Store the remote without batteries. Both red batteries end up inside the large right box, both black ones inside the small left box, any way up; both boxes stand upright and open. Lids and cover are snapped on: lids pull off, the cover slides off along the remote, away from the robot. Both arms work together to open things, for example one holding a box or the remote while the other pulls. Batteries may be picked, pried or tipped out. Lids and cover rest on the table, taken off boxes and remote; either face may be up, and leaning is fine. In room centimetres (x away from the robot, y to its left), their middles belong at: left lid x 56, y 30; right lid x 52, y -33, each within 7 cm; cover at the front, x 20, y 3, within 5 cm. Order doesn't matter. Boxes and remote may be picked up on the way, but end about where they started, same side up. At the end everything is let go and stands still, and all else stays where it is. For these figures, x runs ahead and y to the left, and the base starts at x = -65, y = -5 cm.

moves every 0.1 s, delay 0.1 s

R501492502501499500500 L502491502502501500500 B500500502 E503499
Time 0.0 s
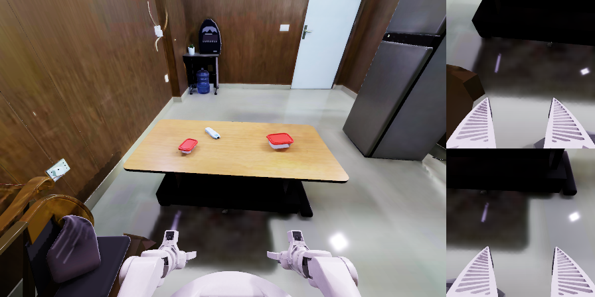C536 R567716345499588548600502498119e556609229 L453718344501588548600498502119e442609228 E500536

R502484505502498500500 L504483503503503500500
R503467508505495500500 L509466506506506500500
R503455511507493501500 L511452508509508500500
R504447512508492501500 L512444509511509500500
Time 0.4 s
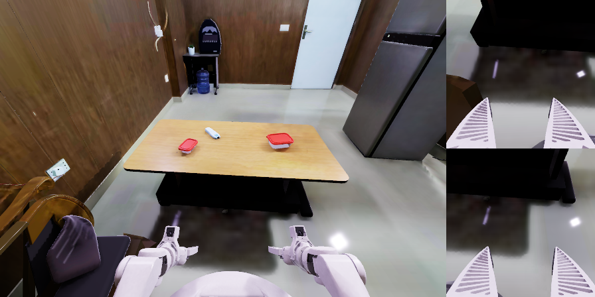C536 R568706348497585552600502503119e560609227 L457707347504584555600497496119e440608225 E500536

R506444513508492500500 L512443508511509500500
R506442513508491500500 L517442507511511499500
R506442514508490500500 L522443507511513498500
R508444515506484499500 L532447506511517497500
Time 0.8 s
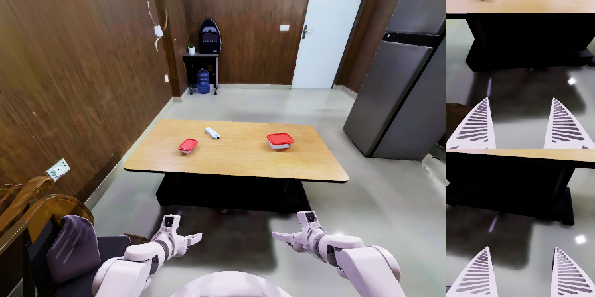C536 R569684355489578561599502515119e571608223 L463683352514574566598498482119e433605217 E500536

R508445516504479498500 L540450505511520496500
R513449519503474495500 L547458502510524495500
R513455520502470494500 L552464500510527494500
R516464520500469493500 L555472499509528494500
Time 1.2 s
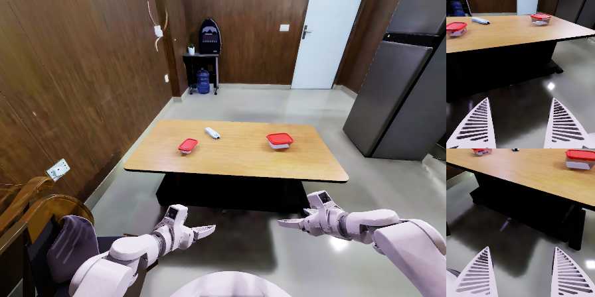C536 R571664360471576558589499546119e594604230 L481665353540562567588495452119e421600218 E500536

R517469519499469492500 L558477497508529494500
R517473518499469492500 L558479498508529494500
R518475519499470492500 L557478500508529494500
R519475521498470492500 L555478501508528494500
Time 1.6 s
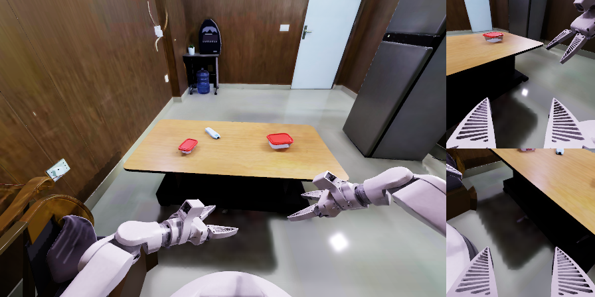C536 R574655363455581537559496580119e616589249 L507656350571550549560494420119e412597231 E500536

R521472525499470492500 L552477504508528494500
R520468529501471493500e499468565 L543480505507523494500
R516469528501470493500e502451566 L534481508506518495500
R517466530501472493500 L525486506504512497500
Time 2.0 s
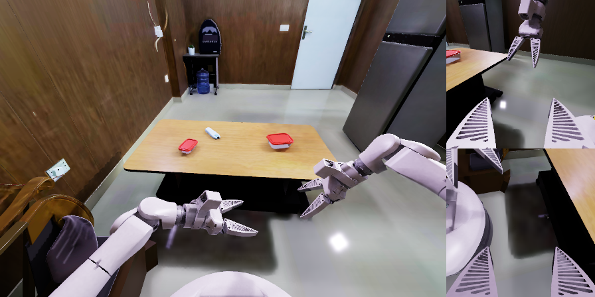C536 R578652365452587510519500598119e619577271 L527650348588541523527497404119e413597252 E500536

R518461532501472494500e494425569 L516488506503507498500
R519462531502477495500e490431561 L507494503502503499500
R521462530503480495500e486438553 L502497502
R522463530505487495500e489452537
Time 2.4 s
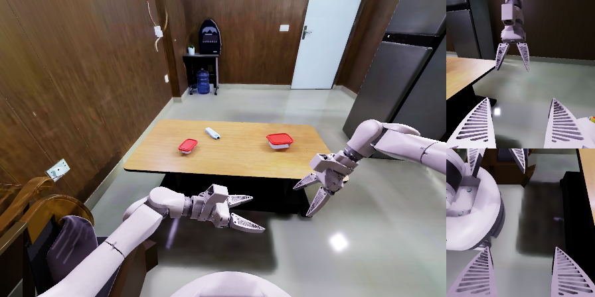C536 R579651366455589493493504600119e618562288 L533647349591538517518500402119e415597260 E500536

R518466529506493496500e494467522
R504473524506498500500
R498492506
R499498501
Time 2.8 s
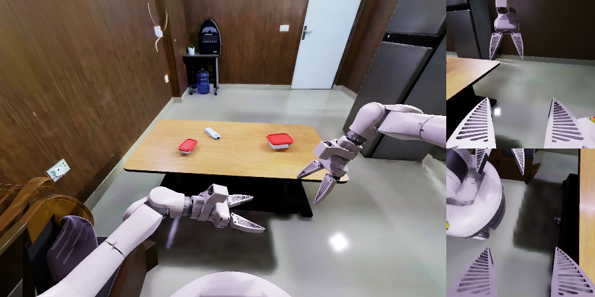C536 R584642373459591493484500599119e615552296 L533646349591538517518500402119e415597260 E500536

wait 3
B505500500
B510500500
B515500500
B519499500
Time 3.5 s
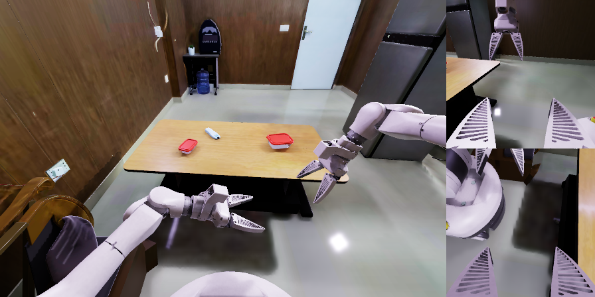C536 R584642374458591493484500599119e615552297 L533646349591537517518500402119e415597261 E500536

B521499500
B521499500
B522499500
B522499500
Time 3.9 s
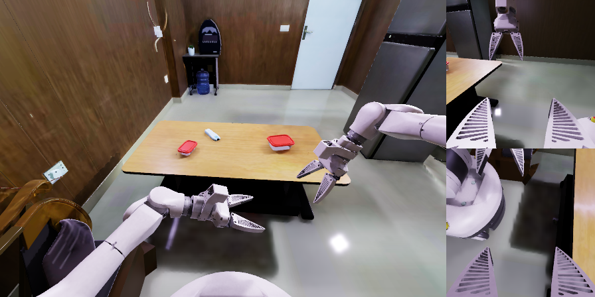C535 R581638374458591494486500599119e612548296 L530642350591538515516500401119e411593264 E500536

B522498500
B522498500
B522498500
B522498500
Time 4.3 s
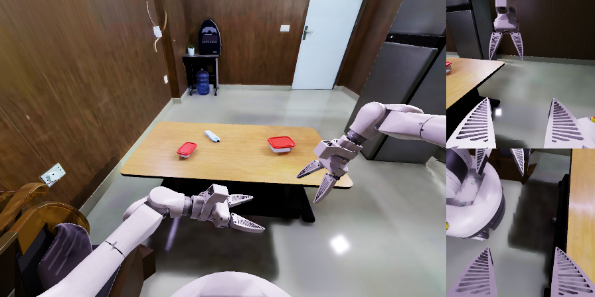C536 R584638373458591494485500599119e614548295 L533642349591538515516500401119e414593262 E500536

B522498500
B522498500
B522497500
B522497500
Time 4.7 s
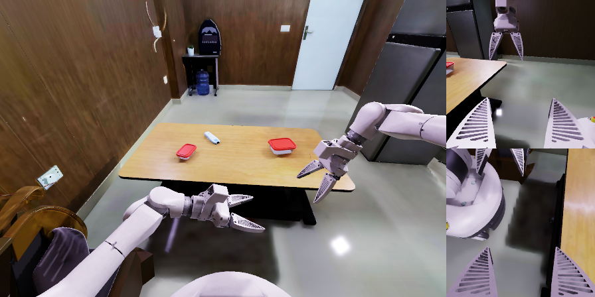C535 R580636376458591494485500599119e611546298 L529641352591538516517500401119e410591264 E500536

B522497500
B522497500
B522497500
B522497500
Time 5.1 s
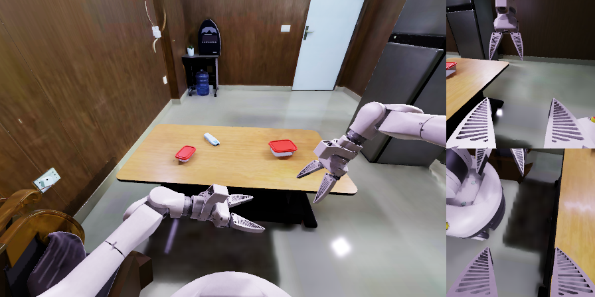C535 R579641377458591494486500599119e610551300 L528645354591538515516500401119e409596267 E500536

B522497500
B522498500
B522498500
B522498500
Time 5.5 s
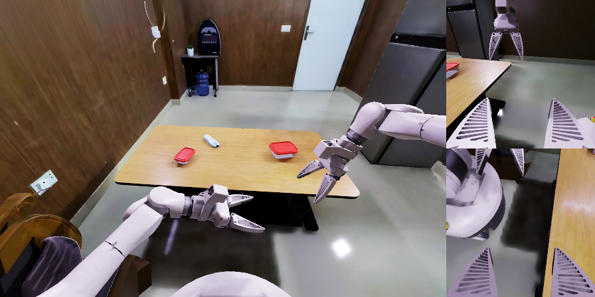C536 R583641373458591494485500599119e613551295 L532646349591538515516500401119e413596262 E500536

B522497500
B522497500
B522497500
B522497500
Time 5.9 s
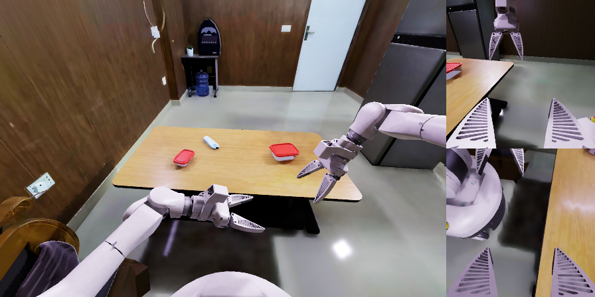C536 R582641375458591493484500599119e614551298 L532645351591538517518500402119e414596262 E500536

B522497500
B522497500
B522498500
B522498500
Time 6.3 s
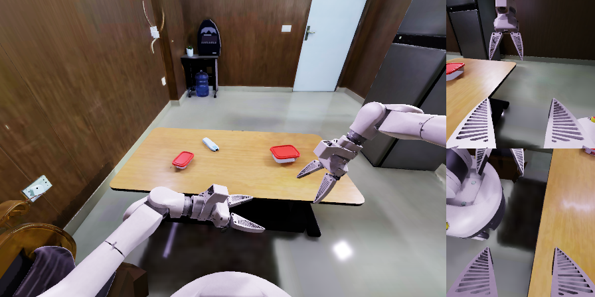C536 R581639374458591494485500599119e612550296 L530644350591538516517500402119e412595261 E500536

B521498500
B521497500
B521497500
B522497500
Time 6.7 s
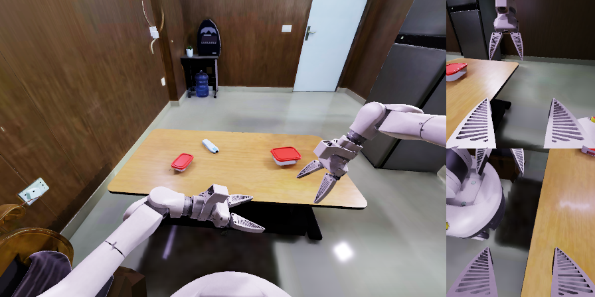C536 R585644373458591494485500599119e616554296 L534648349591538516517500401119e415599262 E500536

B522497500
B522497500
B522497500
B522498500
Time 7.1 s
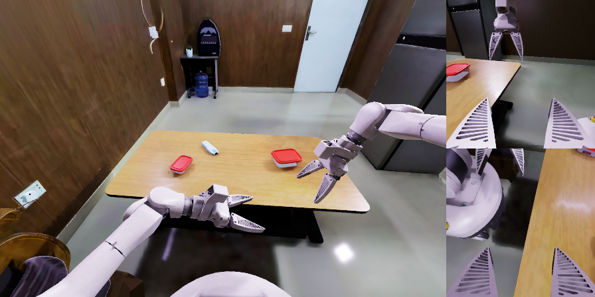C536 R585638372458591494486500599119e615549294 L534643348592538515516500401119e414593262 E500536

B522498500
B522498500
B522497500
B522497500
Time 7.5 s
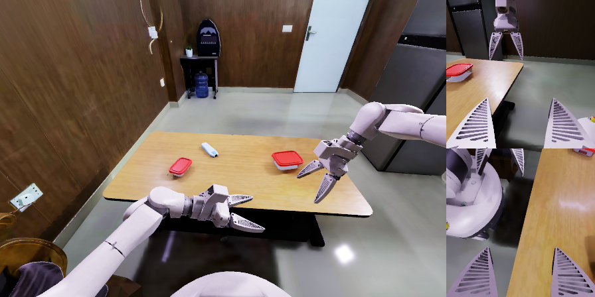C535 R583640374458591494486500599119e613550297 L532645351591538515516500401119e413595264 E500536

B522497500
B522497500
B522497500
B522497500
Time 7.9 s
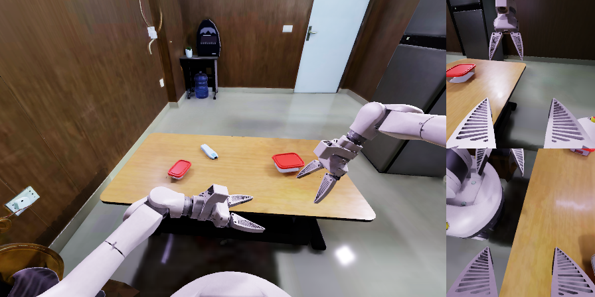C536 R587640372458591494486500599119e617550294 L536644348591538515516500401119e416595261 E500536

B522498500
B522498500
B522498500
B522497500
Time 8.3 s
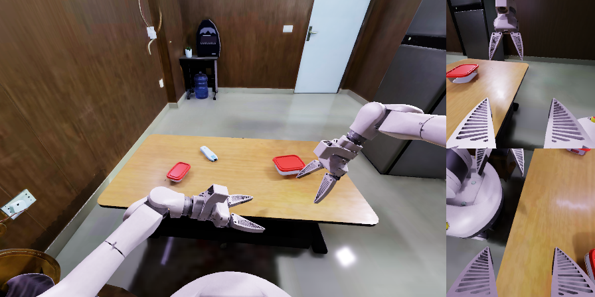C536 R581642371458591494487500599119e611552293 L530646347592538514515500401119e410597262 E500536

B522497500
B522497500
B522497500
B522497500
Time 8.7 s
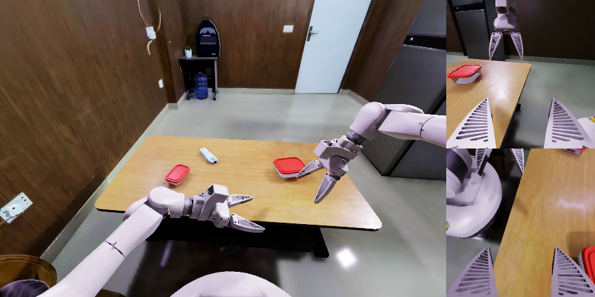C536 R582641370458591495487500599119e611551292 L531646347592538514515500401119e410596262 E500536

B522498500
B522498500
B522498500
B522497500
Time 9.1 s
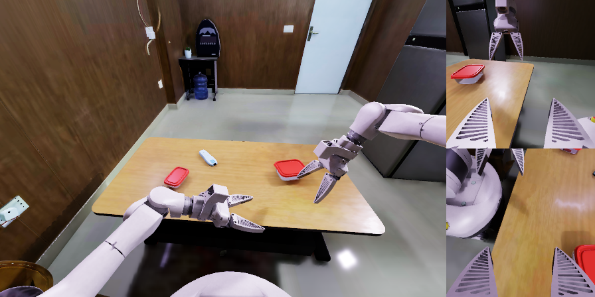C536 R584641371458591494486500599119e614551294 L533645348591538515516500401119e413596262 E500536

B522497500
B522497500
B522497500
B522497500
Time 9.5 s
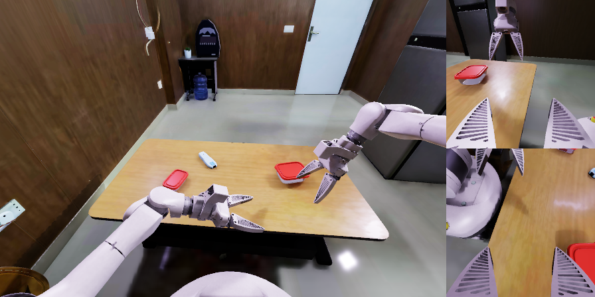C536 R584637370458591494486500599119e614547292 L533641346591538515516500401119e413592260 E500536

B522497500
B522497500
B522498500
B522498500
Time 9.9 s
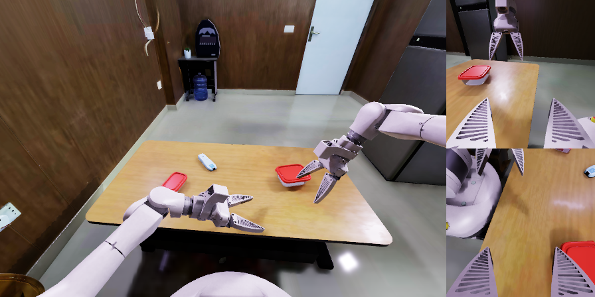C536 R581641372458591494486500599119e611551294 L530646348591538515516500401119e411596261 E500536

B522498500
B522497500
B522497500
B522497500
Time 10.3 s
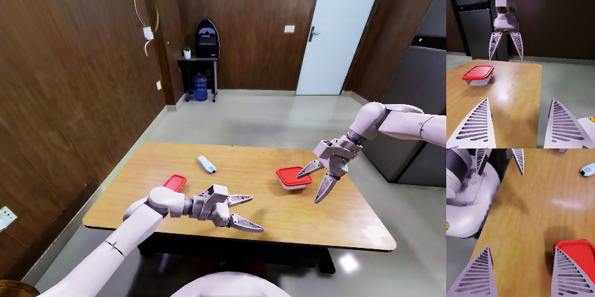C536 R583640371458591494485500599119e613550294 L532645348591538515516500401119e413595261 E500536

B522497500
B522497500
B522497500
B522498500
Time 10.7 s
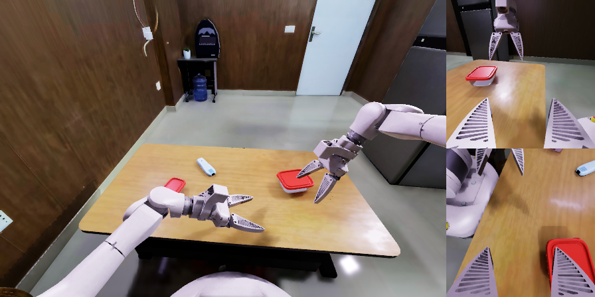C536 R582640371458591494485500599119e613550294 L531644347591538516517500401119e413595260 E500536

B522498500
B522498500
B522497500
B522497500
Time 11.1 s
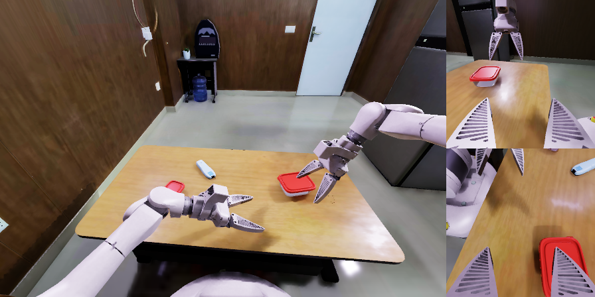C536 R587641376458591494485500599119e618551298 L536645352591538516517500401119e417596264 E500536

B522497500
B522497500
B522497500
B522497500
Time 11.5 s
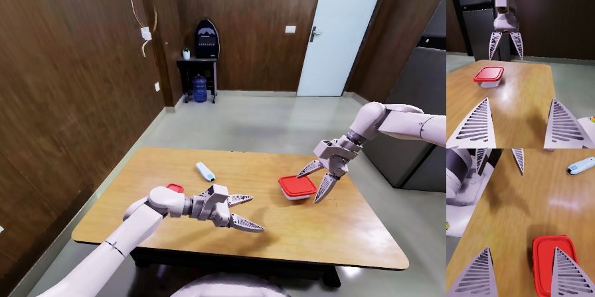C536 R583639373458591494485500599119e614549296 L532643349591538515517500401119e413594262 E500536

B522498500
B522498500
B522498500
B522497500
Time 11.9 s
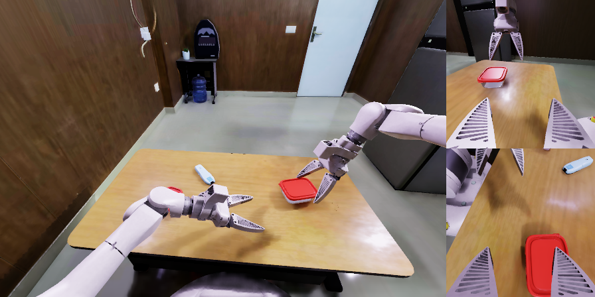C536 R582638376458591494485500599119e612548299 L531643353591538515517500401119e412593266 E500536

B522497500
B522497500
B522497500
B522497500
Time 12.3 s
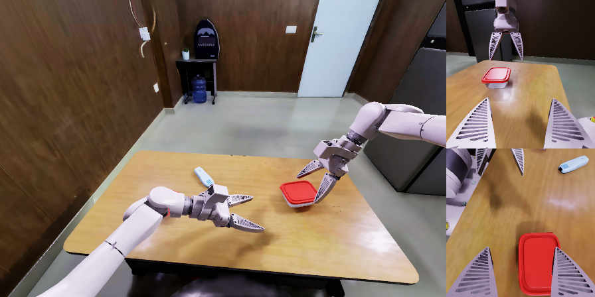C536 R581641373458591494486500599119e611551295 L530645349591538515516500401119e411596262 E500536

B522498500
B522498500
B522498500
B522497500
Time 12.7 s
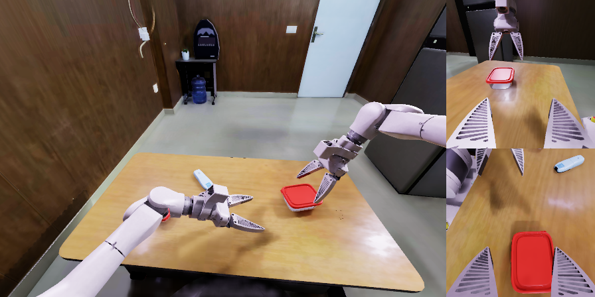C536 R580640372458591494486500599119e610550294 L529645349592538515516500401119e409595262 E500536

B522497500
B517497500
B512498500
B507498500
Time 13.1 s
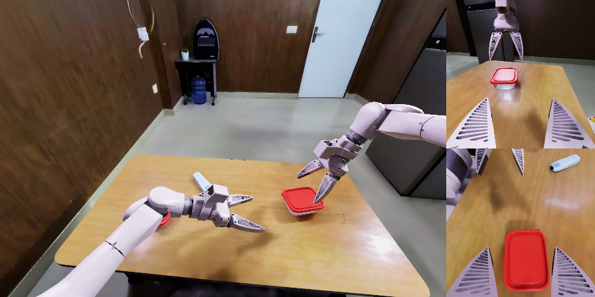C536 R583643369458591494487500599119e613553291 L532647346592538514515500401119e412598260 E500536

hold
hold
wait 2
R496506500
R491511499500499499500
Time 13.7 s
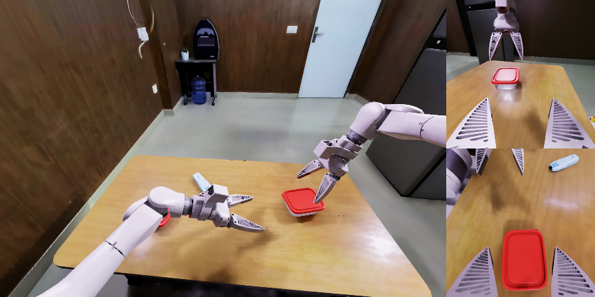C536 R583643369458591495487500599119e613553291 L532647346592538514515500401119e412598260 E500536

R482521498
R476529497500498499500
R479530495
R482528495e493504505
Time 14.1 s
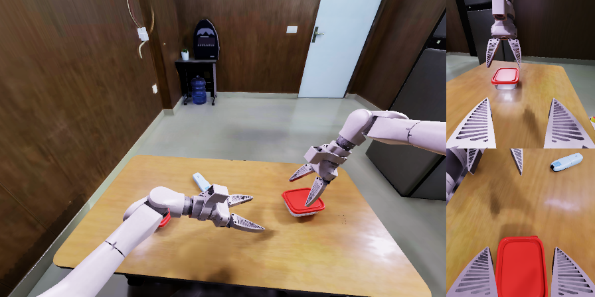C535 R575645375458591494484499599119e611550298 L532642351591538515516500401119e412593264 E500536

R490524496e492503505
R494514504
R498513503
R498514499
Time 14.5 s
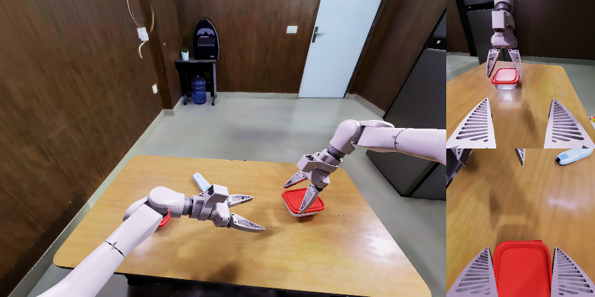C535 R572654374459591494483500599119e609552299 L532642351591538515516500401119e412593264 E500536

R498509499
R498504499
R498501500500500501460
R498501500500500501460
